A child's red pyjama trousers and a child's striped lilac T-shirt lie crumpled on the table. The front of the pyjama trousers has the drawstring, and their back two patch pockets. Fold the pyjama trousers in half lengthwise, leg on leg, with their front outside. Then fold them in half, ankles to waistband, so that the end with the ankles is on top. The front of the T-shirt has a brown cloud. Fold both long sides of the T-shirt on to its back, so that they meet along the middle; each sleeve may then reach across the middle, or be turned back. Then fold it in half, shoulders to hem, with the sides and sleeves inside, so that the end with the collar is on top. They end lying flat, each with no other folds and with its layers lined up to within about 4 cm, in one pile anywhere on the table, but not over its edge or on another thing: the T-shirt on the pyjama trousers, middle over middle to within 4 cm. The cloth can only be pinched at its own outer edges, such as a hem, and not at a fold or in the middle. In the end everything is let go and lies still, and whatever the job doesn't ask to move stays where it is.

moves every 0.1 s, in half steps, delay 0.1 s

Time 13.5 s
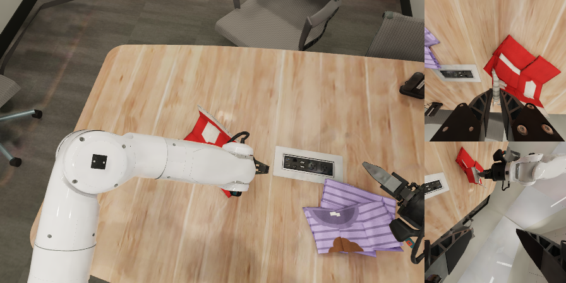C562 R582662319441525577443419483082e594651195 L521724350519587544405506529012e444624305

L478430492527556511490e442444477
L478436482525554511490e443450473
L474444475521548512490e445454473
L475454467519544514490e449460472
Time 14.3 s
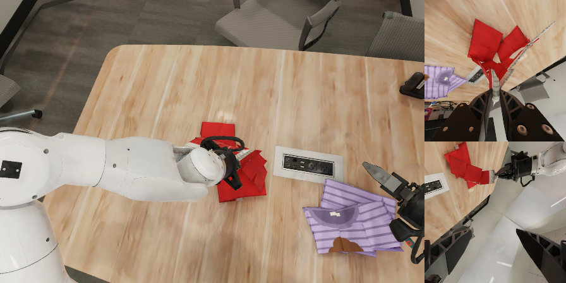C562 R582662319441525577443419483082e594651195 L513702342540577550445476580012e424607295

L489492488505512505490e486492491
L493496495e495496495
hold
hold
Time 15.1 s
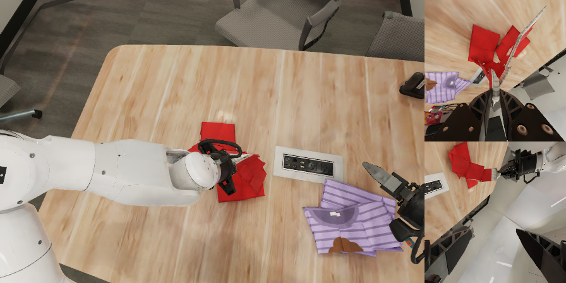C562 R582662319441525577443419483082e594651195 L511701339541577550452472583012e421605293

L522478518506510499490e509494494
L530468526512516498490e511490492
L536458533514520497490e514486489
L538450537516524501490e518484486
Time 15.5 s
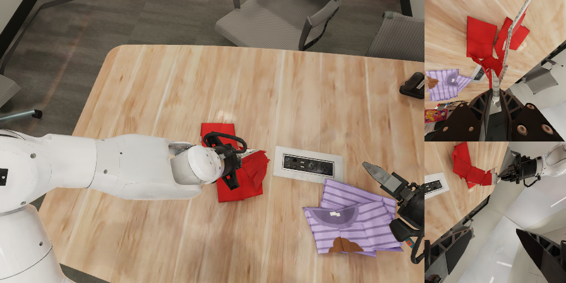C562 R582662319441525577443419483082e594651195 L516696342547574549460468586012e423604292

L539442541519528504490e521482483
L537438539520530508490e523480481
L529434541521530512490e524478479
L521434541522532518490e526478476
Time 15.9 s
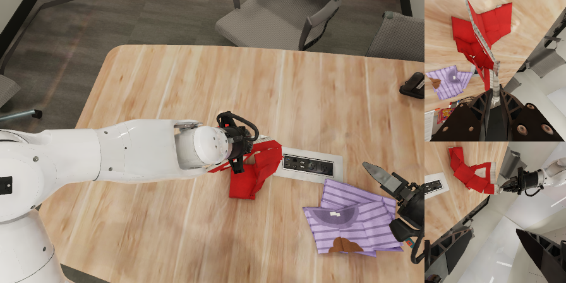C562 R582662319441525577443419483082e594651195 L524685349554570547480456588012e426600289

L507432543523532524490e527478474
L493432544525530530490e529478471
L481430547526526535490e528478470
L467426548525520540490e530480469
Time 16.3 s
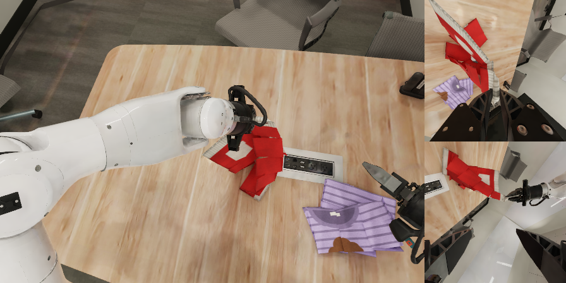C562 R582662319441525577443419483082e594651195 L523672357551573545511442581012e432596284

L451420551526514544490e530480467
L437414552524508546490e530482467
L426406548524500546490e528484468
L419398544524496546490e526486468
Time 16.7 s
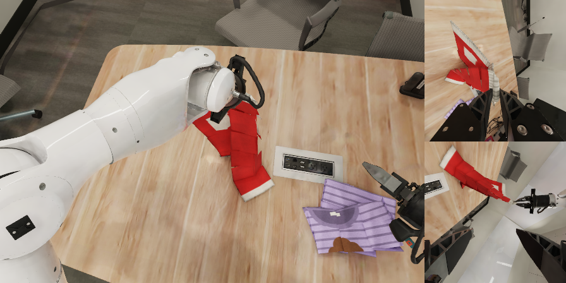C562 R582662319441525577443419483082e594651195 L512657366530579553539439569012e437592277

L415392534522490545490e526488468
L416388526521484541490e526490470
L420386517520482537490e524490470
L424390506519480531490e521492473
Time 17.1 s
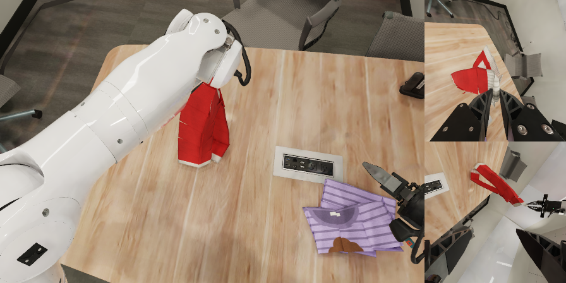C562 R582662319441525577443419483082e594651195 L493636372499576565552444565012e442589271

L432398498516480525490e517494476
L441410492515480521490e516496480
L455426491512484518490e513496485
L469446490509488512490e510498488
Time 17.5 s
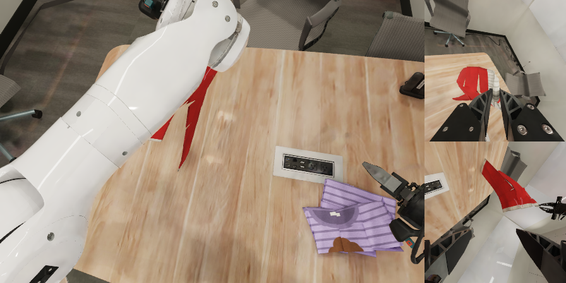C562 R582662319441525577443419483082e594651195 L479617372476566571553448567012e445588267

L482468494506494507490e505498493
L495486497e501498496
L500494500
hold
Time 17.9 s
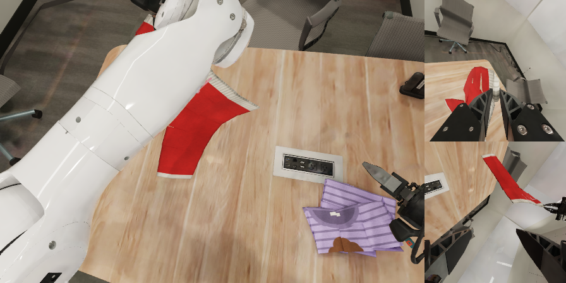C562 R582662319441525577443419483082e594651195 L475611370470563572552448568012e446588266

hold
hold
hold
R497500505500498502500e501502506
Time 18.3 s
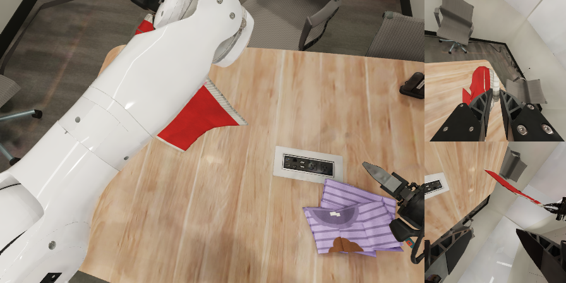C562 R582662319441525577443419483082e594651195 L475611370470563572552448568012e446588266

R487496515504496501500e505504515
R476490530510492500500e510508529
R460482543516488499500e513510542
R444476553518484496500e516506556
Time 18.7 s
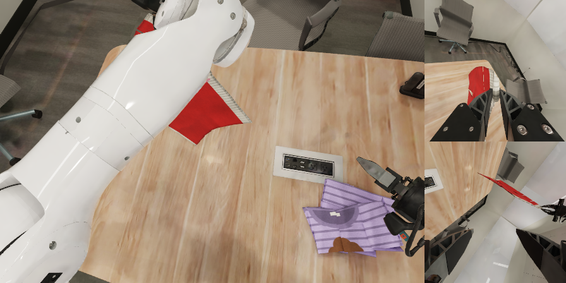C562 R578661324438521575444420476082e596652199 L475611370470563572552448567012e446588266

R428470558521480494500e516500566
R417464560524478489500e514490575
R408460556527474482500e509476580
R400454548528472476500e503458581
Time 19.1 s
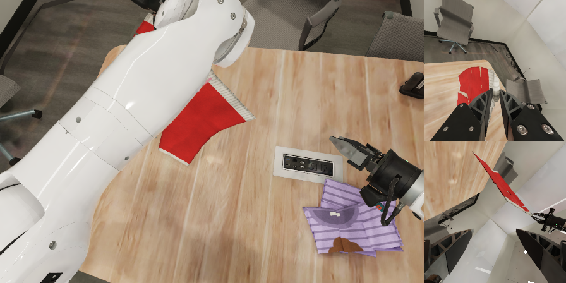C562 R562655336428514568445429456082e598650213 L475611370470563572552448567012e447588266

R400452539528472468500e496438577
R404454528531472461500e486424570
R416460520530472457500e477414558
R435466510529474453500e468406543
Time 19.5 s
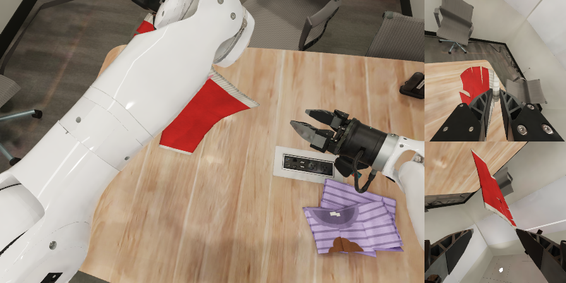C562 R541646343419520555443455431082e597638228 L475611370470563572552448567012e447588266

R455470501528478447500e461400527
R480472494525482446500e455400507
R502470489523486446500e450404494
R519472486519490447500e447412482
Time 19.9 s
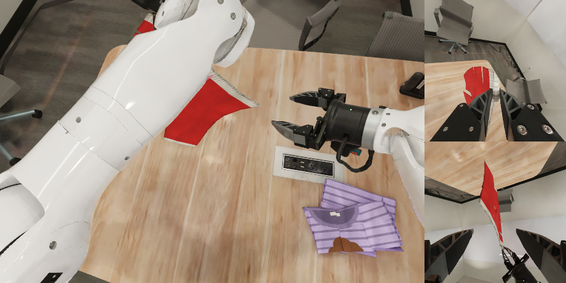C562 R532640342421540547446492416082e589618233 L475611370470563572552448567012e447588266

R533470483516494452500e450426476
R541470483516496458500e453438473
R539470484511498467500e460452474
R534476487507500474500e469466478
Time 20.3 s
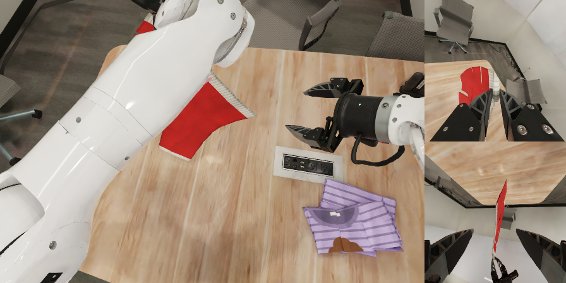C562 R538635339435559549452518414082e579604229 L475611370470563572552448567012e447588266

R521484492505502485500e483482485
R510494498503502493500e494494493
hold
hold
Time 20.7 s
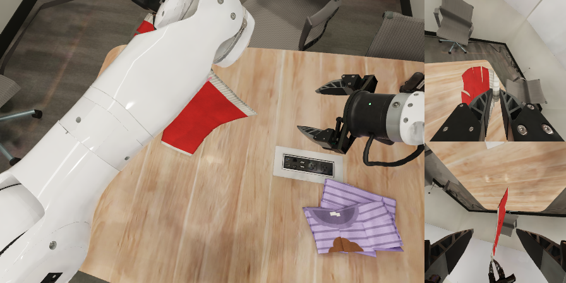C562 R542632337441563551454525415082e576600226 L475611370470563572552448567012e447588266

hold
hold
hold
hold
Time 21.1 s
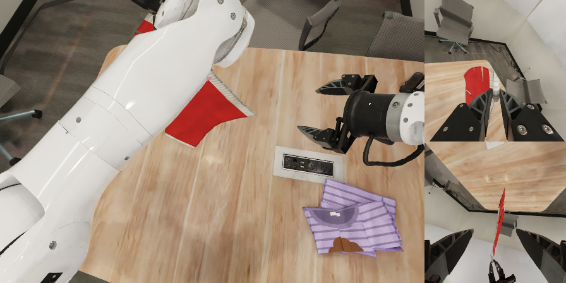C562 R542632337442563551454526415082e576600226 L475611370470563572552448567012e447588266

hold
hold
hold
hold
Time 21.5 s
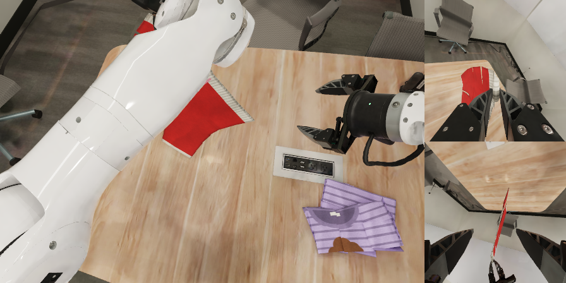C562 R542632337442563551454526415082e576600226 L475611370470563572552448567012e447588266

hold
hold
hold
hold
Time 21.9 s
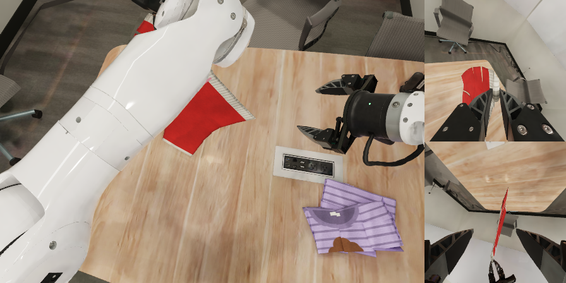C562 R542632337442563551454526415082e576600226 L475611370470563572552448567012e447588266

hold
hold
hold
hold
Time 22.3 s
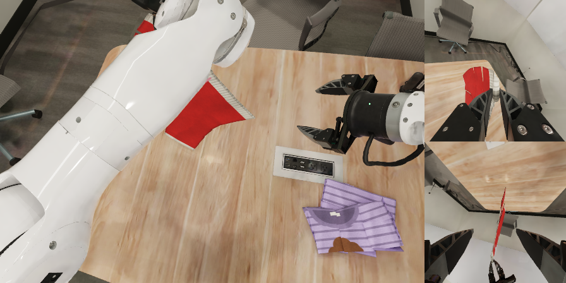C562 R542632337442563551454526415082e576600226 L475611370470563572552448567012e447588266

hold
hold
hold
hold
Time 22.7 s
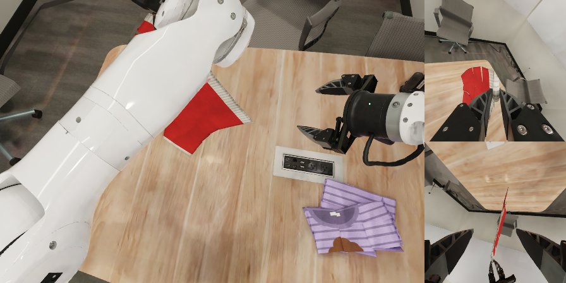C562 R542632337442563551454526415082e576600226 L475611370470563572552448567012e447588266

hold
hold
hold
hold
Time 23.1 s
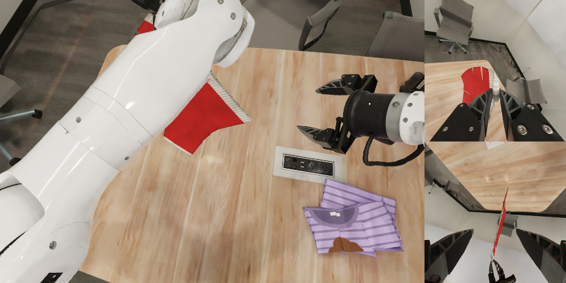C562 R542632337442563551454526415082e576600226 L475611370470563572552448567012e447588266

hold
hold
hold
hold
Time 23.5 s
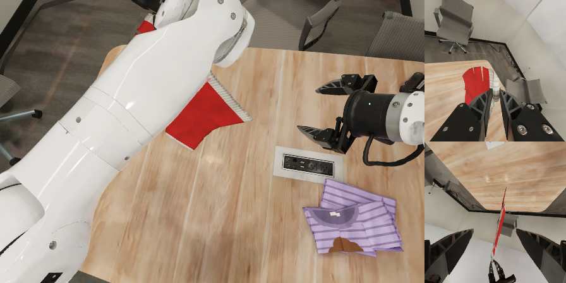C562 R542632337442563551454526415082e575600226 L475611370470563572552448567012e447588266

hold
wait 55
R490506500500504500500
R480512502500510498500
R471512500498510498500
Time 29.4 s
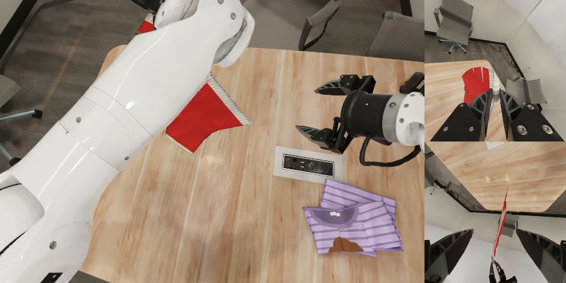C562 R541633338443564552452526416082e575600226 L475611370470563572552448567011e447588266

R471512500498510498500
R478510501500510498500
R478510501499508496500
R476512501499510496500
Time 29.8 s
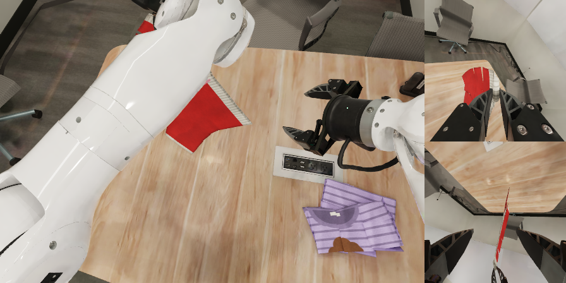C562 R536636338449565556446526420082e573598224 L475611370470563572552448567011e447588266

R471512500500512498500
R471512500500510498500
R477510499500508498500
R478510501498508498500
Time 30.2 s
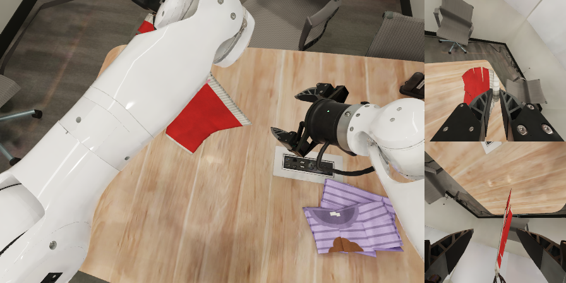C562 R531639339455566560440526425082e571596222 L475611370470563572552448567011e447588266

R476512501497510496500
R474514501499512496500
R474514501500512498500
R476510501500508498500
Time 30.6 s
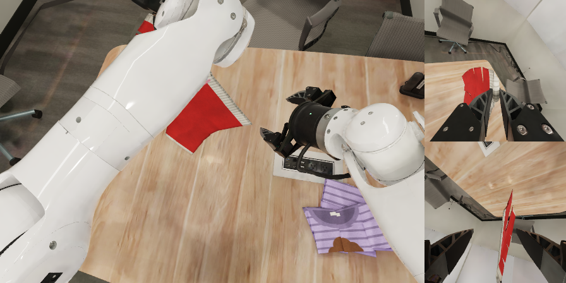C562 R527642340461568562434527430082e568594222 L475611370470563572552448567011e447588266

R478512503499508496500
R478514505497512496500
R477518505498512498500
R477518507500510498500
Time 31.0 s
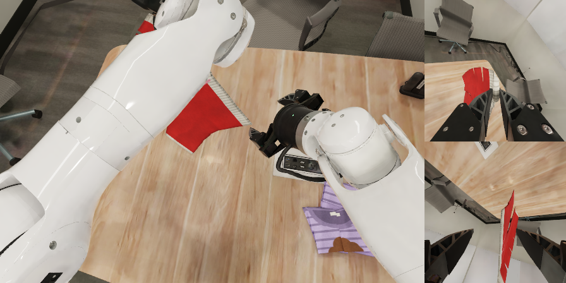C562 R523644341468569565429528435082e564591223 L475611370470563572552448567011e447588266

R483518506497508496500
R483518508
R484520513
R485522515
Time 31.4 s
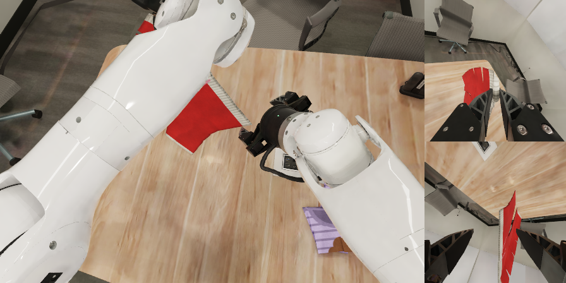C562 R519647343472570566427529438082e561590226 L475611370470563572552448567011e447588266

R487520515
R488516513
R490514512
R493514514
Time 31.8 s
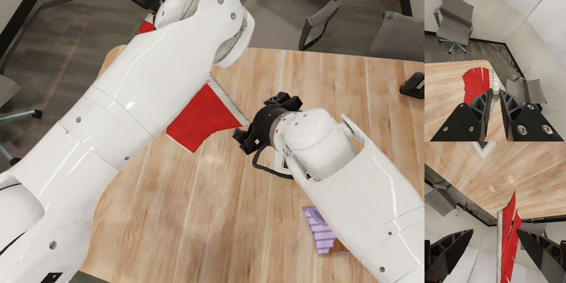C562 R517652346472570565427529438082e560589230 L475611370470563572552448567011e447588266

R495514513
R495512513
R494510511
R494508511
